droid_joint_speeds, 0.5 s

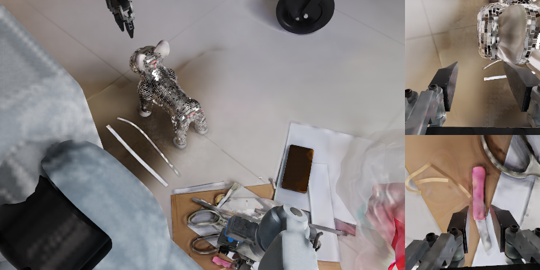R joints -41 38 -36 86 -23 3 -55, 265 -230 38, -14 25 -96, 87 49 0, 24. L joints -51 -52 151 -74 -134 33 24, 458 426 249, -1 -17 -98, -5 -98 17, 49. Camera -18 -425 1108, 38 41 -83, 74 -67 0

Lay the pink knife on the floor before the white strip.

[-0.01, 0.08, -0.02, -0.12, -0.02, 0.04, 0.04, 0.75, 0.00, 0.00, 0.00, 0.00, 0.00, 0.00, 0.00, 0.51]
